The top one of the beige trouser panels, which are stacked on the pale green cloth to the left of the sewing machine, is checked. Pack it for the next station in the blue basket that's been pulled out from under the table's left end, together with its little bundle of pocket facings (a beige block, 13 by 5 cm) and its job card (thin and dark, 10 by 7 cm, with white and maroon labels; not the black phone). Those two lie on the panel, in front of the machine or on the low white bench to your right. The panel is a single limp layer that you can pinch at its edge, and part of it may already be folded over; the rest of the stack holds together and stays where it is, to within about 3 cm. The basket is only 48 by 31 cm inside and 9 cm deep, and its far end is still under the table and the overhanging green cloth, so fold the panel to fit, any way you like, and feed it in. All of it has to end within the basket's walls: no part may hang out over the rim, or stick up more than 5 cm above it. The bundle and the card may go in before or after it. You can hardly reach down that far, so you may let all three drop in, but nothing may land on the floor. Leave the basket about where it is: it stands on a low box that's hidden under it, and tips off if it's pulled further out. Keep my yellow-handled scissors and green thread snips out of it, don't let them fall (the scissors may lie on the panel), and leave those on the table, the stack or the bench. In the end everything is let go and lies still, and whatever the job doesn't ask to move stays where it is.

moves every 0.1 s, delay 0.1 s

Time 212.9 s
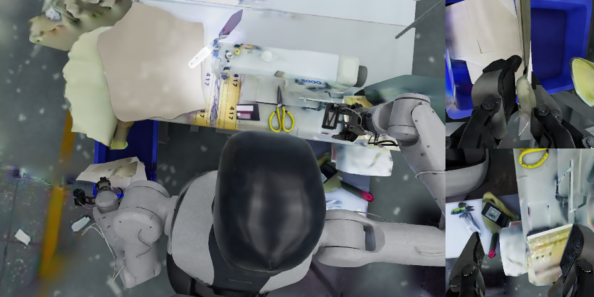C586 R589740283465593509521499598084e644680207 L365846239457581539499457590001e437741175

L501501497
L501501497
L501501498
L501501498
L501501498
L501501498
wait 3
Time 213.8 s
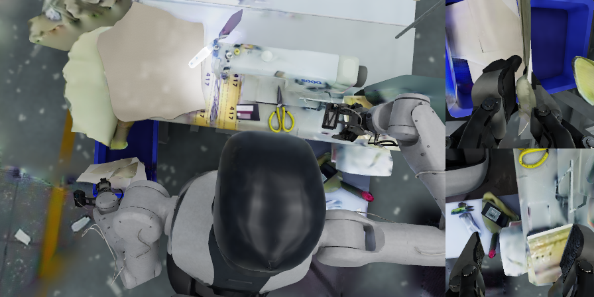C586 R589740283465593509521499598085e644680207 L366846238457582539499457590001e438741175

hold
L501503507502500500499
L502506514504500500499
L503511529509500500499
L504516539513501500499
L504520543515500500499
L504521542515500499499
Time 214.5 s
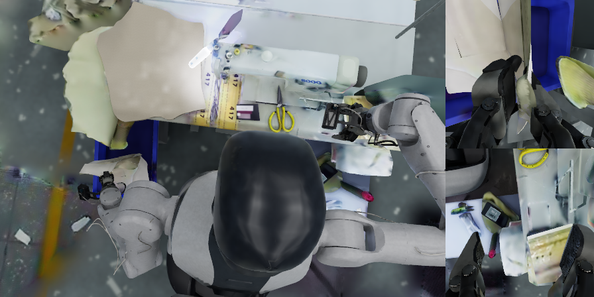C586 R589740283465593509521499598085e644680207 L367851249458575551500444583001e437746183

L504522540515500499499
L502523537515499499499
L501518527510499499499
L500512519506499499499
L498505510503500500519
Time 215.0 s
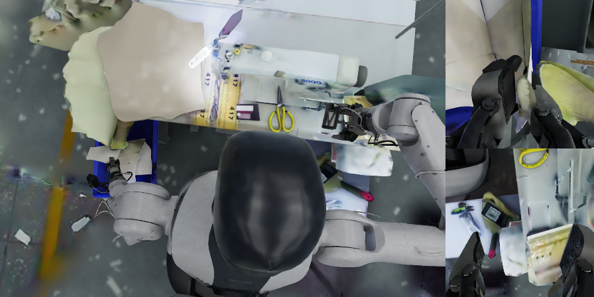C586 R589740283465593509521499598085e644680207 L369860265458561567499426567001e432755204

L499502505501500500519
L499499503500500500513
L499499503
L499499502
hold
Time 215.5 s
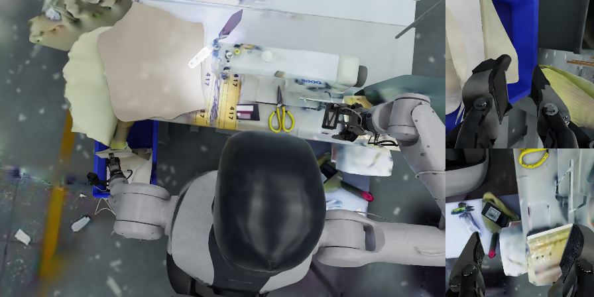C586 R589740283465593509521499598085e644680207 L369861267458560568499425566018e431755209

L500499502
L499498503
hold
hold
hold
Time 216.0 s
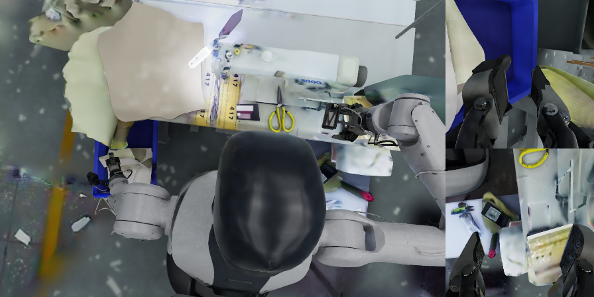C586 R589740283465593509521499598085e644680207 L368861267458560568499425566018e431755208

hold
hold
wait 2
L501497498496501501500
L501494494492502501500
L502484488485503503508
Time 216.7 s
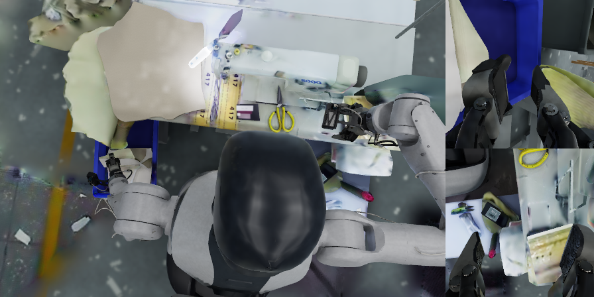C586 R589740283465593509521499598085e644680207 L369861266459563565499428569018e432754204

L502478482478504504508
L503470483476507504511
L503468483474508504508
L506460487477513506516
L508453491481518508512
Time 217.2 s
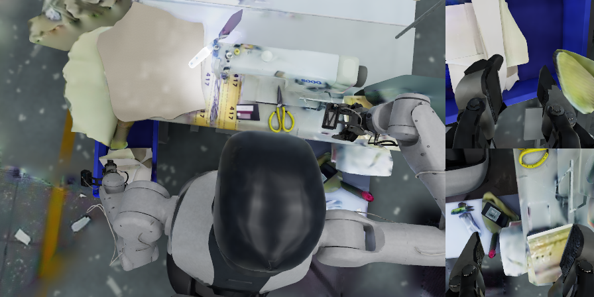C586 R589740283465593509521499598085e644680207 L371850256460584536509465593034e433745184

L510448494486522509521
L514445499490526508515
L515444500492528508522
L516445501494529508515
L523451505496529507518
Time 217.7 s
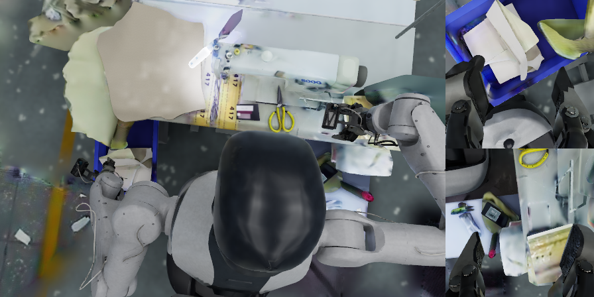C586 R589740283465593509521499598085e644680207 L378824254462586534552489585065e423725169

L528454509496529507512
L539462516498529505512
L546467523500529504507
L553477527501527503505
L557484531503525502500
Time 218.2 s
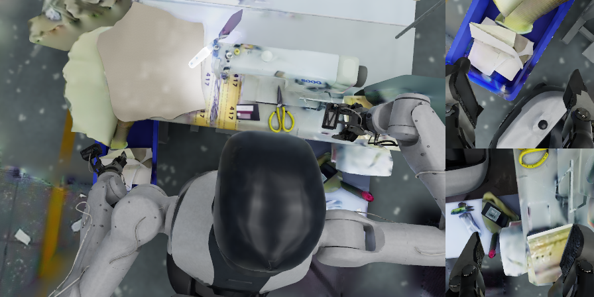C586 R589740283465593509521499598085e644680207 L397804262474583549587499548085e412705166

L560489533503524500500
L560490534504524499500e471502528
L560489535505524499500e469506534
L559489535504524500500
L559489535504524500500
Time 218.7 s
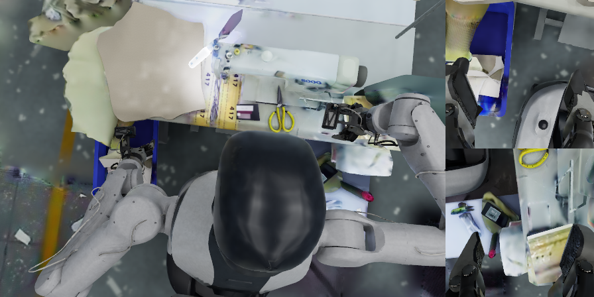C586 R589740283465593509521499598085e644680207 L426798278497580559600498508086e399705178

L559488536505524500500
L561489534504525501500
L562489534504526501500
L560491530503528502500
L556493527502529503500
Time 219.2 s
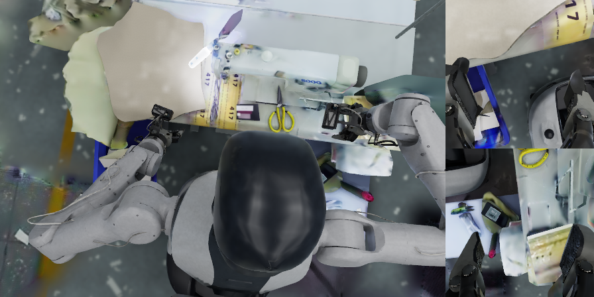C586 R589740283465593509521499598085e644680207 L457794293524578558593499463086e389715203

L552494521501529504500
L548495518500529504500
L543498512499528505500
L539500510499527506500
L541503506497526507500
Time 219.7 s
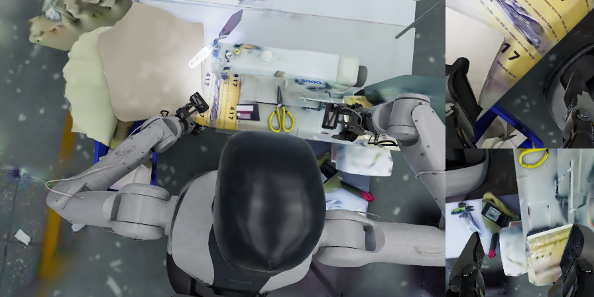C586 R589740283465593509521499598085e644680207 L481794298543582536561503421086e394728227

L543504506497526508500
L551509509497525510500
L557513512496524512500
L563516515497520513500
L562519518498516514500
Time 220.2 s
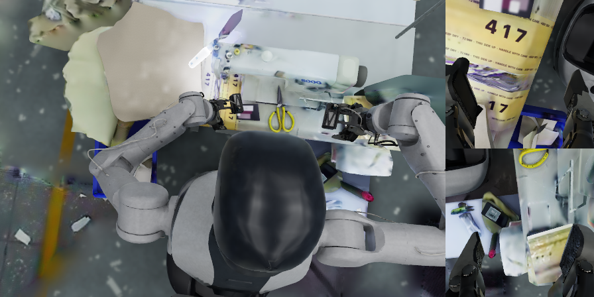C586 R589740283465593509521499598085e644680207 L504801300536593509519502402086e417743250

L553518515499511513500
L544516515500507511500e557488538
L529511511500505508500e536484530
L516506510501503506500
L507502506
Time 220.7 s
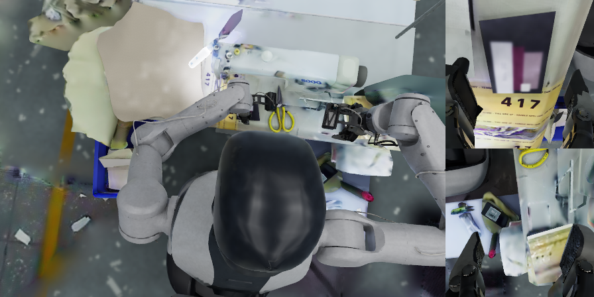C586 R589740283465593509521499598085e644680207 L526809306519598502503502400086e446743269

L502500502
L499499502
L499500502
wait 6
L500502500
L499505500
L499506499500500499500
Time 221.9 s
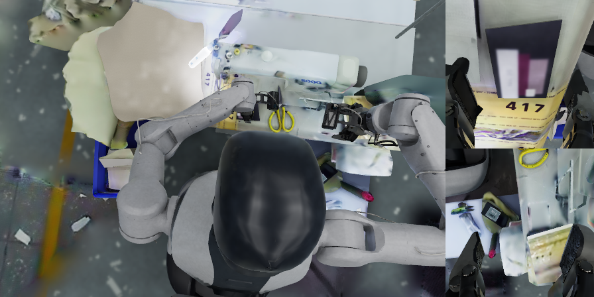C586 R589740283465593509521499598085e644680207 L527810307517598503502502400086e448742270

L499507499e495494506
L499508498e496493507
L498505501
L499505500
L499506500
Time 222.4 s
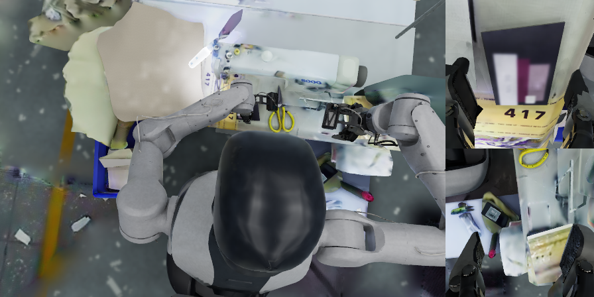C586 R589740283465593509521499598085e644680207 L527813307518598503502502400086e447741271

L500505499
L500505498
L501506498
L502505498
L502505497
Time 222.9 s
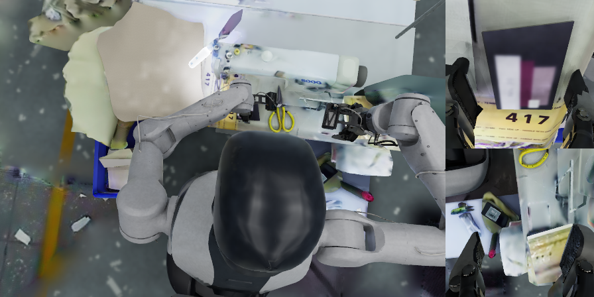C586 R589740283465593509521499598085e644680207 L526815308518598503503503400086e447741271

L501507497
L500500500
L500500500500500500500
hold
hold
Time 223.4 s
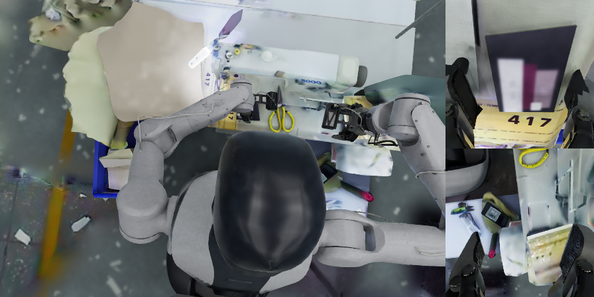C586 R589740283465593509521499598085e644680207 L527815308518598504502503400086e448741271

L500501498500500500460
L500501498500500500460
L498502500500500500460
L498501499499500500460
L498501498499499501460
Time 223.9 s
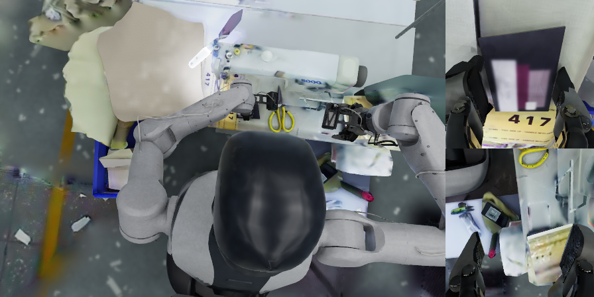C586 R589740283465593509521499598085e644680207 L528814308519598504502504400062e447741271

L498501499500499501460
hold
hold
L499501498
L499501498
L499501499
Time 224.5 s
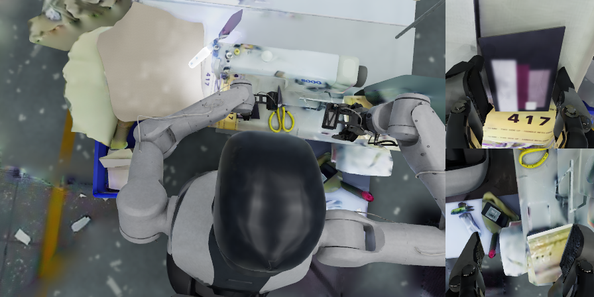C586 R589740283465593509521499598085e644680207 L527814308519598504503504400062e447741271

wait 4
L495494497
L490486494499499501490
L479471492499495501490
L469459491499492500490
L455462493500489499490
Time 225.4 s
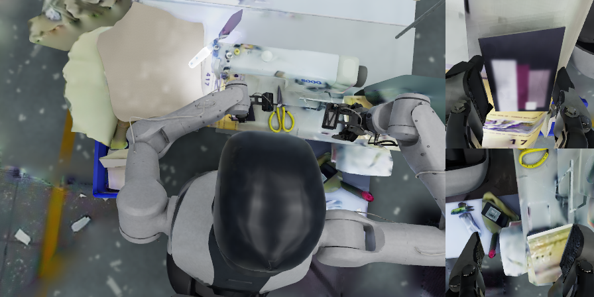C586 R589740283465593509521499598085e644680207 L520807304516599503508502400062e439740270

L448469494501487498490e441481492
L441479495501486497490e436475486
L439483499502486496490
L437487497502484497490
L437489495501483497490
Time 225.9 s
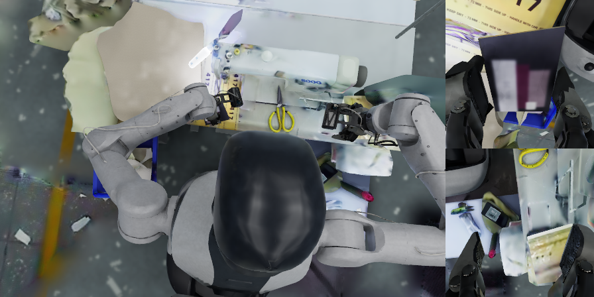C586 R589740283465593509521499598085e644680207 L491795301519598508533501406062e411730261

L438491490500482498490
L437493488499480500490
L439496482497479500490
L439499479497478501490
L440502474496477503490
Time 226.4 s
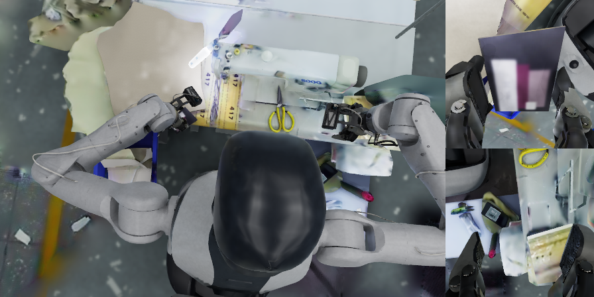C586 R589740283465593509521499598085e644680207 L460793294517598512565498424062e388709243

L442503470494476503490
L443505469493476503490
L442506468493476504490
L443506467493475504490
L443506467493475504490e510451502
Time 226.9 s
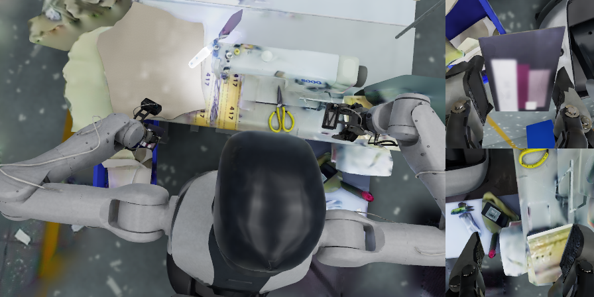C586 R589740283465593509521499598085e644680207 L432795279509599506592494461062e383679234

L443507468493475504490e511459505
L442508467493476505490
L445512468494474504490
L447516469495473504490
L452524471497473504490
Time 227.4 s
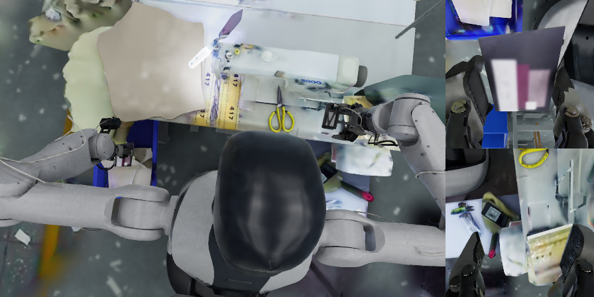C586 R589740283465593509521499598085e644680207 L403800262502600497600498508062e386665234

L457529473498472504490
L465537474499472504490e493527507
L468543477501473504490e493534507
L475550477501474504490
L479555480502473506490
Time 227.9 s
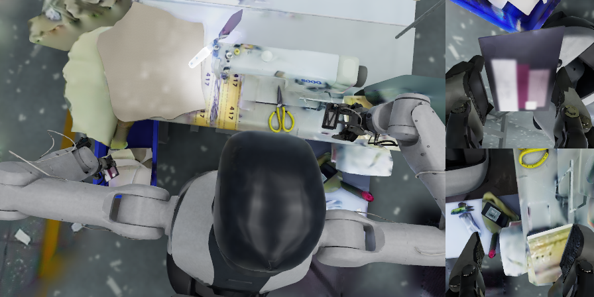C586 R589740283465593509521499598085e644680207 L382818250496600495582506556062e384677235

L486559484504474506490
L489561485505475506490
L490562486505475506490
L490563487505475506490
L491563488506475506490e521568469
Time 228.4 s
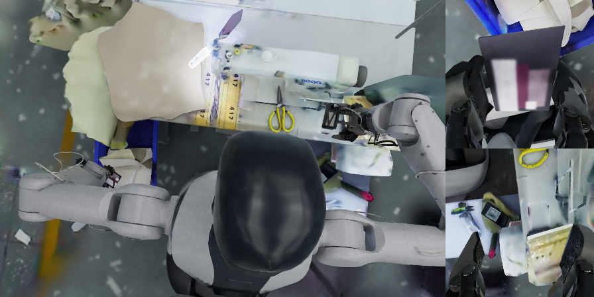C586 R589740283465593509521499598085e644680207 L373848241486599498546509588062e385706229

L491562489506475506490e530569468
L491553487505477506490
L494545491504481505490
L498530501504487503490
L500519502503492502490
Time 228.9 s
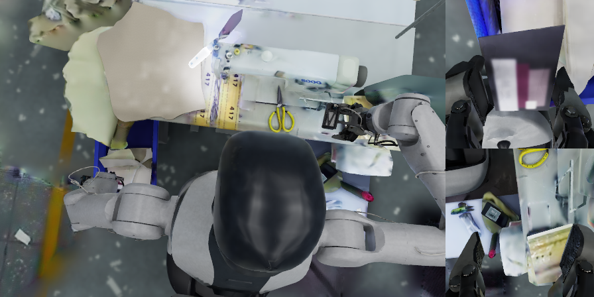C586 R589740283465593509521499598085e644680207 L367874234476597498510505599062e398735219

L500509505502496501490
L503504505
L503501506
L503501504
L503501504
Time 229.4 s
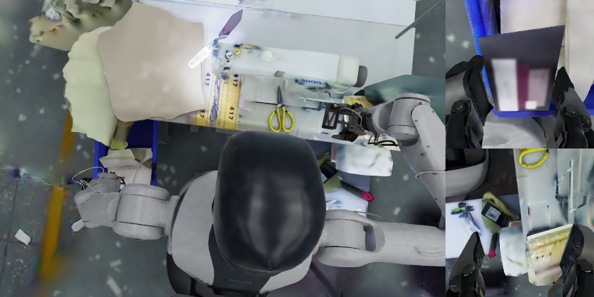C586 R589740283465593509521499598085e644680207 L366878234474597498505503600062e403740220

L503501504
L502500502
L501500501
hold
L498500499
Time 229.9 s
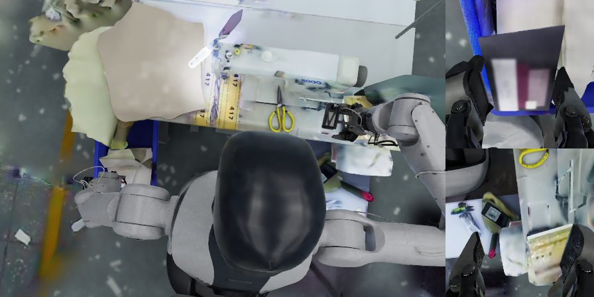C586 R589740283465593509521499598085e644680207 L367878235475597499504502600062e403740220

hold
hold
hold
hold
L501500501500500500528
L500500500500500500528
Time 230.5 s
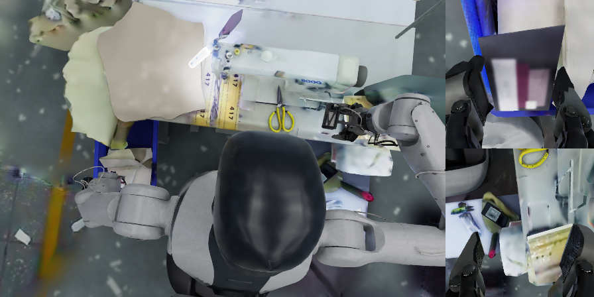C586 R589740283465593509521499598085e644680207 L367878235475597499504503600063e404741220

L499500500500500500523
L499500500500500500506
hold
hold
hold
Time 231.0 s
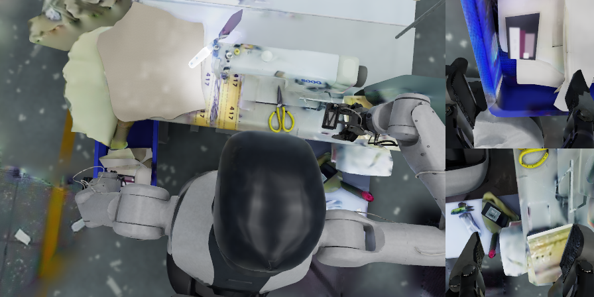C586 R589740283465593509521499598085e644680207 L367878235475597499504503600088e403740220

L500493500501500501500
L499486499501500502500
L495470495500500505500
L493458494500500508500
L495451494500501508500
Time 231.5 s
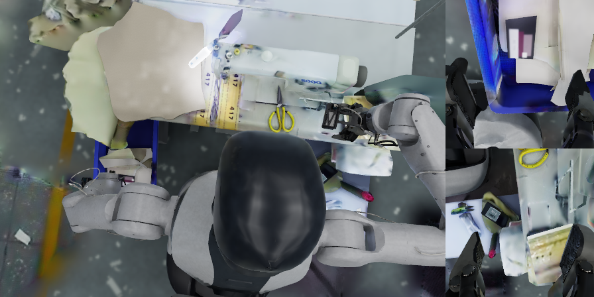C586 R589740283465593509521499598085e644680207 L367870235469595500504501600088e396732218

L497450493500501508500
L496450493500501509500e480456496
L496450493500500509500e484458500
L497456494500500507500
L497463496500501506500
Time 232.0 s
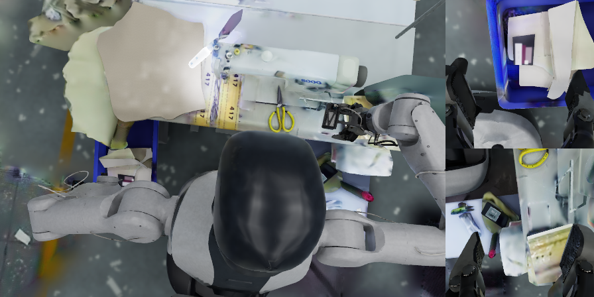C586 R589740283465593509521499598085e644680207 L365845233455589501504500600088e385711217

L497475496500501504500
L498485497500500503500
L498492498
L499497500
L498499500
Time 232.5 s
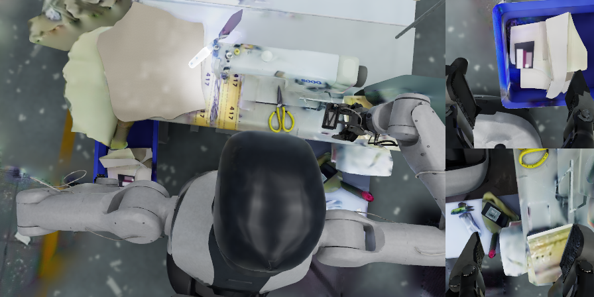C586 R589740283465593509521499598085e644680207 L364836232450587502504500600088e383702221

L498499500
L498499500
L498499500
L498499500
hold
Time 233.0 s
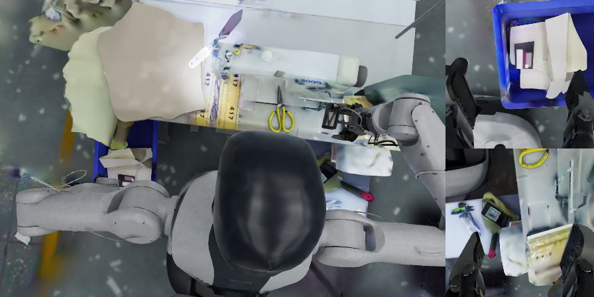C586 R589740283465593509521499598085e644680207 L364836232450586502504500600088e383702221

hold
hold
hold
hold
hold
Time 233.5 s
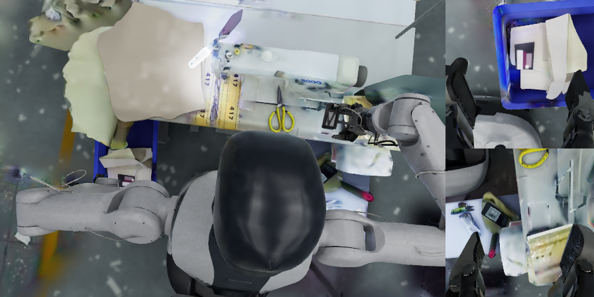C586 R589740283465593509521499598085e644680207 L364835232450586502504500600088e383702221

hold
hold
hold
hold
hold
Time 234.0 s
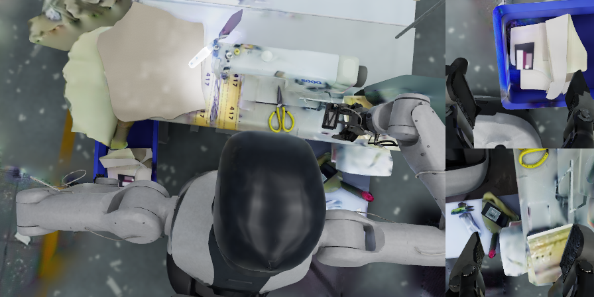C586 R589740283465593509521499598085e644680207 L364835232450586502504500600088e383702221

done
